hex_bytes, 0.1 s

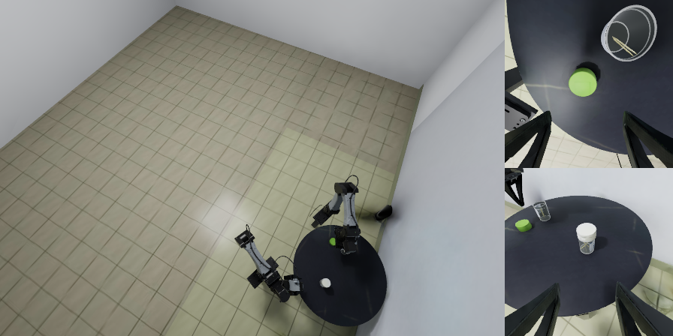R 279 1529 33, 89 46 4, 5 -1 -100, 60. L 550 1562 293, 0 100 -1, -10 -1 -99, 78. Camera 2056, 0 88 47, 100 0 0

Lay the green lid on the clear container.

8008008008008008006247F77F182F80E82A82E33B
